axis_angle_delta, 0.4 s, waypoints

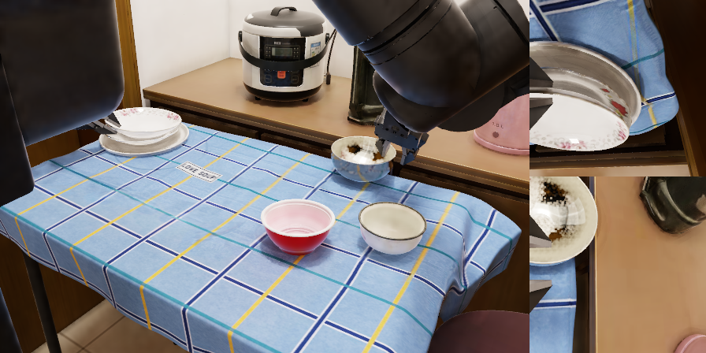R 528 -240 74, 53 20 -82, 8 -98 -19, 32. L 335 348 58, 72 -13 -69, 68 -12 73, 10. Camera -320 -497 496, 73 48 -49, 55 -83 0

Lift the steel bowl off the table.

right position: 1.1 0.8 -2.5; rotation: 0.42 0.91 0.03 0.2; gripper: 2.8
left position: -4.1 0.7 4.0; rotation: -0.12 0.99 0.03 0.3; gripper: 1.0
